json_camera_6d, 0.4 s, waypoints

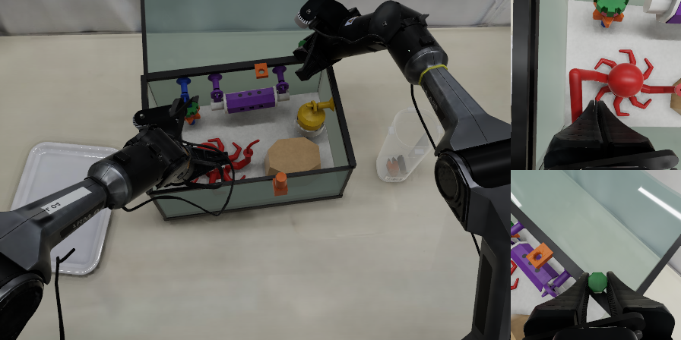R 89 -220 847, -52 -7 85, 61 -73 31, 18. L -125 -5 807, -2 6 100, 99 -14 2, 0. Camera 852, -1 -40 -92
{"right": {"position": [0.089, -0.220, 0.847], "rotation": [-0.600, -0.683, -0.416, 0.610, -0.727, 0.313], "gripper": 0.018}, "left": {"position": [-0.125, -0.005, 0.807], "rotation": [-0.143, -0.988, 0.057, 0.990, -0.142, 0.024], "gripper": 0.000}}

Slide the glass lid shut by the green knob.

{"right": {"position": [0.096, -0.167, 0.825], "rotation": [-0.595, -0.685, -0.420, 0.614, -0.725, 0.313], "gripper": 0.000}, "left": {"position": [-0.132, -0.003, 0.814], "rotation": [-0.132, -0.990, 0.054, 0.991, -0.131, 0.031], "gripper": 0.000}}
